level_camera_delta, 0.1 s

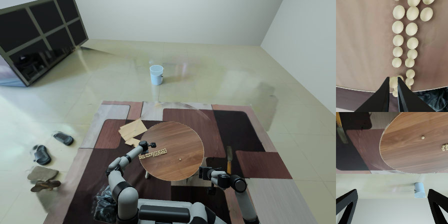R 282 883 344, 5 82 57, -100 2 7, 89. L -169 1178 606, 0 100 1, 32 0 -95, 10. Camera 1218, 3 72 69, 100 -4 0

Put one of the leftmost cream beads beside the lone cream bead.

R500500500500500500499 L502498500500500500493
